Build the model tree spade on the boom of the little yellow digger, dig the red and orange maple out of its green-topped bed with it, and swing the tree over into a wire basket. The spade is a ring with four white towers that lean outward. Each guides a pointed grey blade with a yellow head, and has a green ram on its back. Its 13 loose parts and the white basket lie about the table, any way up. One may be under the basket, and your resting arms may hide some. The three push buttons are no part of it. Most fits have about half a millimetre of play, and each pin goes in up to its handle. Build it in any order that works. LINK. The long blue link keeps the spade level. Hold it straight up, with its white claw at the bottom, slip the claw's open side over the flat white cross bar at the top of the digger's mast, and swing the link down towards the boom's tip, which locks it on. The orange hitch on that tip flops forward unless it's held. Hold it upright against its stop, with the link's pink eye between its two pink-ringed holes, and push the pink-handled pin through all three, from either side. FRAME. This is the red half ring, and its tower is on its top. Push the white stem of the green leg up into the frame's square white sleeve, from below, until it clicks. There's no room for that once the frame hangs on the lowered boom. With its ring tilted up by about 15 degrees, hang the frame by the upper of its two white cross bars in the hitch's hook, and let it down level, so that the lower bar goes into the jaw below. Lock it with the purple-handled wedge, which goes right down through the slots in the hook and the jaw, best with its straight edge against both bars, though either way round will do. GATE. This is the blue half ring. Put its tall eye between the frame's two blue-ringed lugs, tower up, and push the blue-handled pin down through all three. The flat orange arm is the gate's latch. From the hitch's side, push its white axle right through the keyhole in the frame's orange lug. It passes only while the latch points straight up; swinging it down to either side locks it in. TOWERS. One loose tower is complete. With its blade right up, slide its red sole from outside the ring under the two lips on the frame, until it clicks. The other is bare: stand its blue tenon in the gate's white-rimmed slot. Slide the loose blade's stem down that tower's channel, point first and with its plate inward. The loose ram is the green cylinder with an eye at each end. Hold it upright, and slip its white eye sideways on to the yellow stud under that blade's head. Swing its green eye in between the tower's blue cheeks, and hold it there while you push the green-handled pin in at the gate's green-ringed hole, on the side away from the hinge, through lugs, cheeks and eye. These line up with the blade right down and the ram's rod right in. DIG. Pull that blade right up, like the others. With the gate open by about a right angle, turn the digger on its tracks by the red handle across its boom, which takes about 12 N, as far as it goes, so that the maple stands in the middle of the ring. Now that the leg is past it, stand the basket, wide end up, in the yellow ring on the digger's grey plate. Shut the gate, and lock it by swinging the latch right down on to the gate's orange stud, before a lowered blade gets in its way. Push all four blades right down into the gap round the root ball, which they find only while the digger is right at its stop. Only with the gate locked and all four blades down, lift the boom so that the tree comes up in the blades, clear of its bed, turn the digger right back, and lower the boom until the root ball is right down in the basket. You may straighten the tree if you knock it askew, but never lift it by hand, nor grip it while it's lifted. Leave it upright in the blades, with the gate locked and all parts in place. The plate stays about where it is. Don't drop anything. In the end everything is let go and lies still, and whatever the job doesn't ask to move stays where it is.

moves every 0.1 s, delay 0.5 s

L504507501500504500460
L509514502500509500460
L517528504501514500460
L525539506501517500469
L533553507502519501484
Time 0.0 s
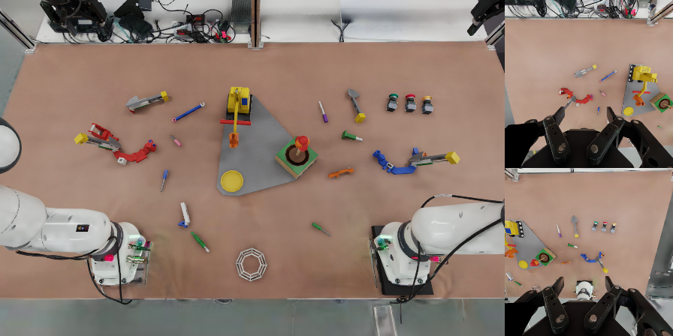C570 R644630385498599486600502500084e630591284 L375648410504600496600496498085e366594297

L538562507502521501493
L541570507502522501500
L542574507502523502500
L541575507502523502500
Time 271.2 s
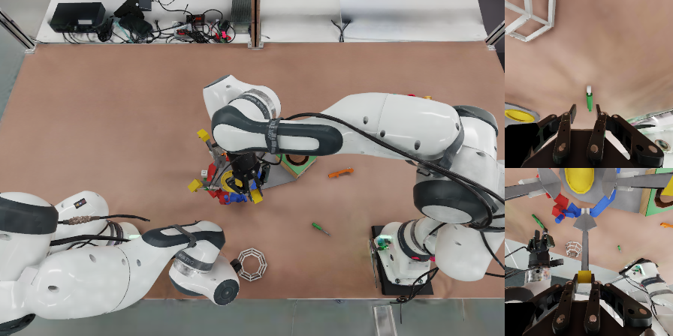C570 R495693297525578443590503544027e582608291 L443755270467586540426503432041e398600249

R498503500 L491512499495500501500
R498503500 L491510499495499501500
R498503500 L493508498495499501500
R498502500 L494506497495500501500
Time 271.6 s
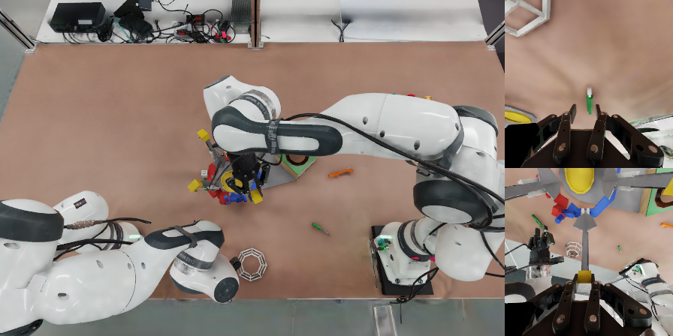C570 R495693297525578443590503543027e582608291 L443757271467585540427503431041e400602247

R498501501 L494505497495500501500
R498499501 L494505496495500501500
R498498501 L494504496495500501500
R498498501 L495504498496500501500
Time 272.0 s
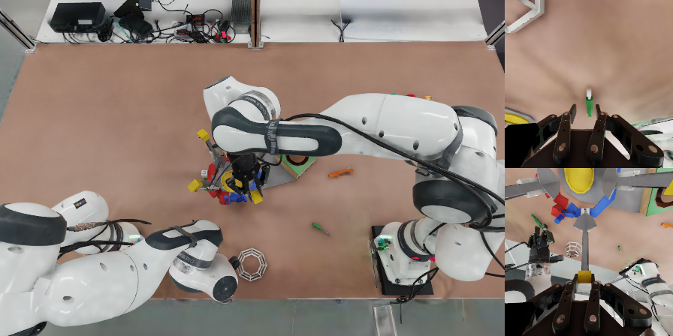C570 R495694297525578443590503543027e582608291 L442759271467585540427503431041e401602246

R498498501 L496502499
hold
hold
hold
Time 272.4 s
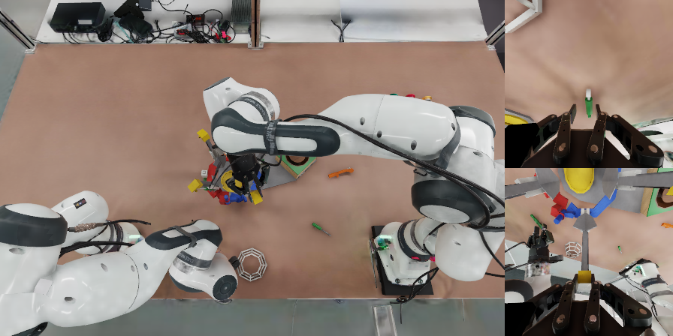C570 R495694297525578443590503544027e582609291 L441760271466586538427502432041e401602246

hold
hold
hold
R502499499
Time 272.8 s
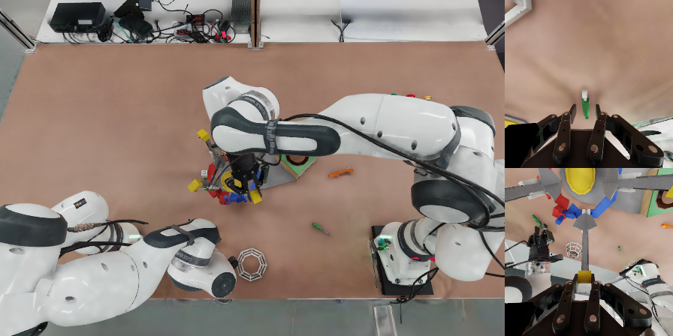C570 R494694297525578443590503544027e581609291 L440761270466587536427500432041e401602246

R502499499
R502499499 L501499499500500500460
L501499499500500500460
L501499499500500500461
L501499499500500500477
L501499499500500500487
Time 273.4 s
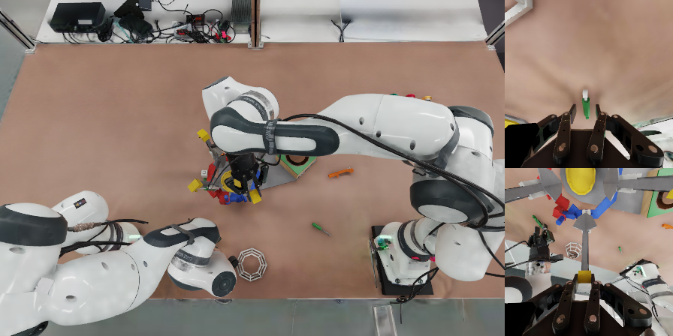C570 R494694297525578443590503544027e581609291 L440761271466587536427500432041e401602246

L501499499500500500487
L501499499500500500487
hold
hold
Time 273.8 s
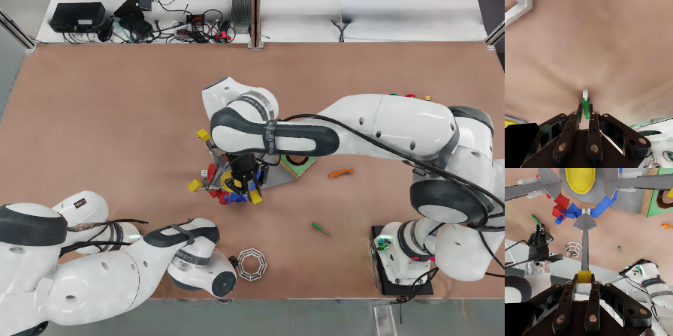C570 R494694297525578443590503544027e581609291 L440761271466587536427500432014e401602246

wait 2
L499492500
L499484500
L499473500
L499463500
L499463501
L499466501
L498476502
L497486504503500498490
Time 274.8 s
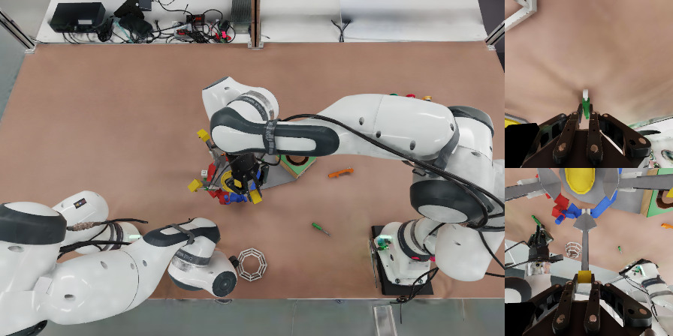C570 R494694297525578443590503544027e581609291 L441759270465587536428500431014e400602247

L496494505504500498490
L495498506505500499490
L495499506505500499490
L496499506505500499490
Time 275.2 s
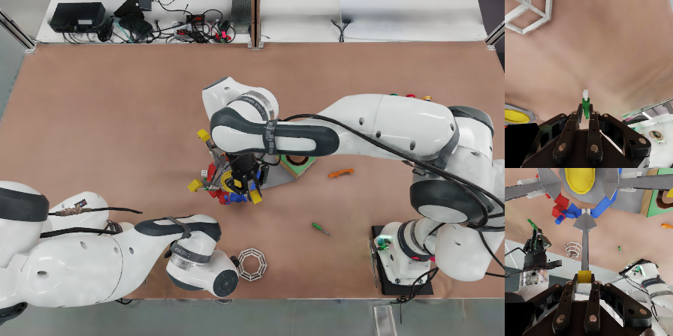C570 R494694297525578443590503544027e581609291 L441749269464587533427496431014e394597254

L497499505504500499490
L498498503
L499498502
hold
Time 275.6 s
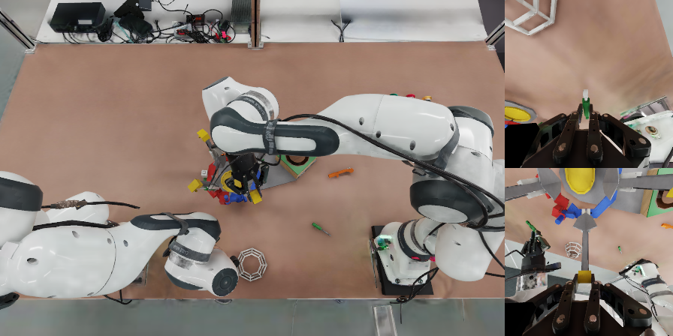C570 R494694297525578443590503544027e581609291 L441748269465588533428497431014e393596257

hold
hold
hold
hold
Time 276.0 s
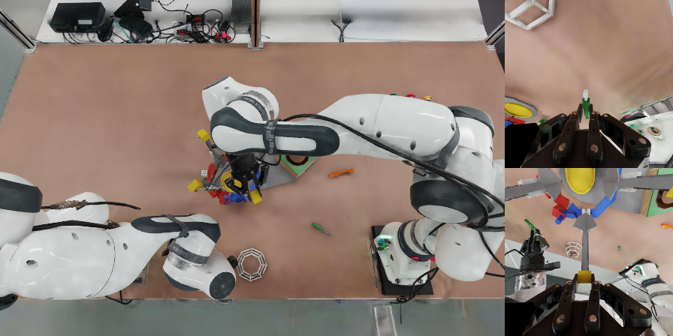C570 R494694297525578443590503544027e581609291 L440748270465586536427500431014e392596257

hold
hold
hold
hold
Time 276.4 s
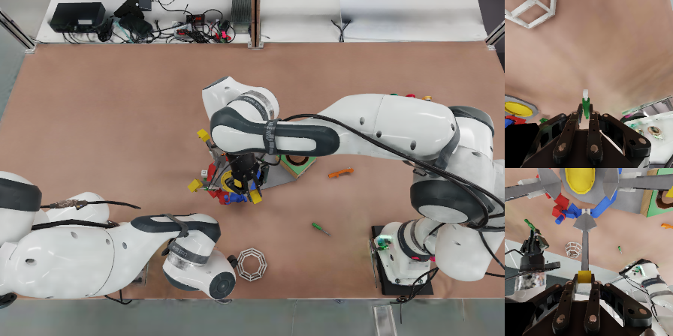C570 R494694297525578443590503544027e581609291 L440748270466587536428500431014e392596257

L501500500e500500499
L503499500501499499490e499500500
L506496500502498497490e497499500
L510492499503496495490e495498501
L515488497503494493490e493497502
L519485494504493491490e491496504
L522482492505491490490e490496505
L524479491505490489490e490496507
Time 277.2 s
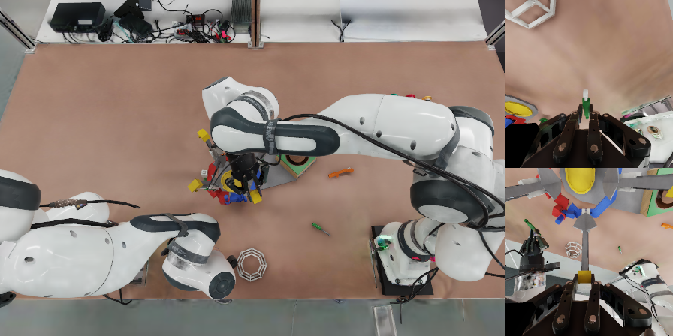C570 R494694297525578443590503544027e581609291 L440748271466587536428501430014e391595258

L525477491506488488490e489496508
L526475490506487487490e489496509
L526474489506485486490e490496511
L526474488505484486490e492496514
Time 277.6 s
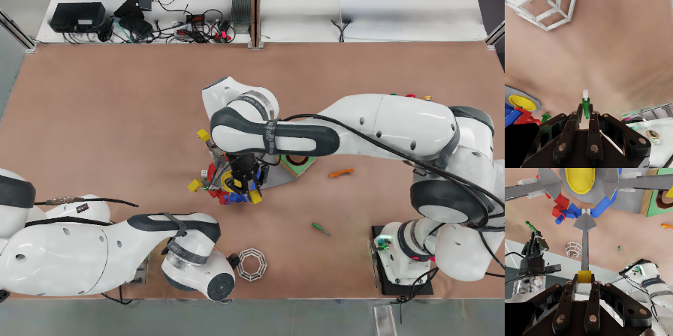C570 R494694297525578443590503544027e581609291 L444745270470588537434509426014e389594259

L526475487505482486490e494497516
L525476487505481486490e497498517
L524478488505480486490e500499518
L523481489505479486490e503500519
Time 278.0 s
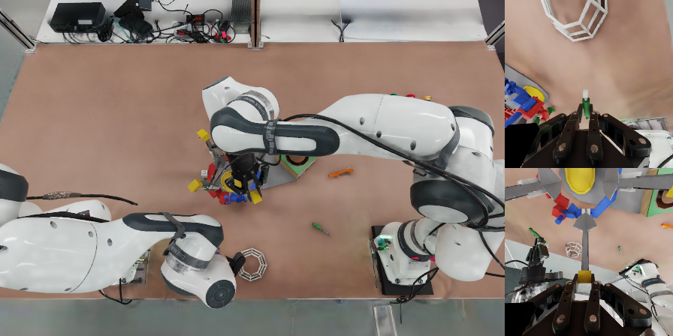C570 R494694297525578443590503544027e581609291 L450738268477589539446522419014e386593262

L521484490505478486490e507501521
L519489491506477487490e512503522
L518493493508477488490e519505525
L517498495509476488490e526507528
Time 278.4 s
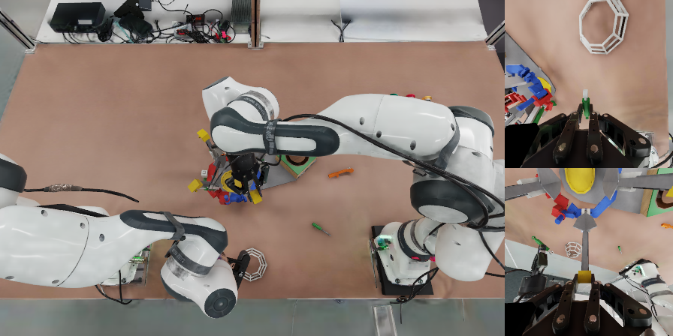C570 R494694297525578443590503544027e581609291 L455733265481590540463531412014e385592266

L516503499512473488490e534510530
L515511503514470488490e543514531
L514518506517468488490e552517531
L513527508519468488490e562521529
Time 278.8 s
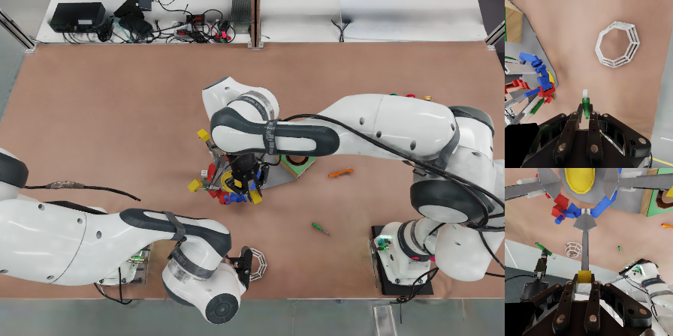C570 R494694297525578443590503544027e581609291 L460730262485590540489539408014e385592267

L512533509520472489490e568525528
L512535510520477491490e570527528
L512533512521479491490e568528528
L513528514522481490490e565528528
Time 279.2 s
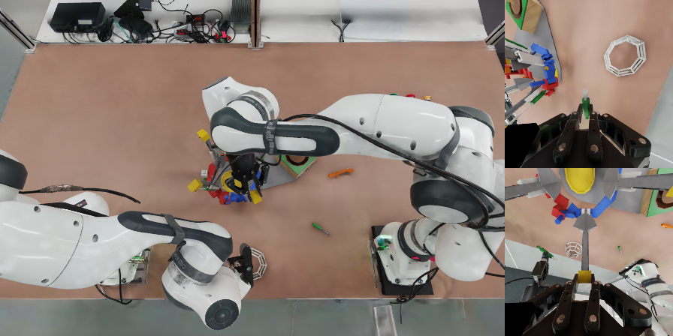C570 R494694297525578443590503544027e581609291 L462728263486589543514545412014e386593266

L514525516523483488490e561528527
L515521517523485487490e557527526
L516517517523487486490e552526523
L518513517522489485490e548525520
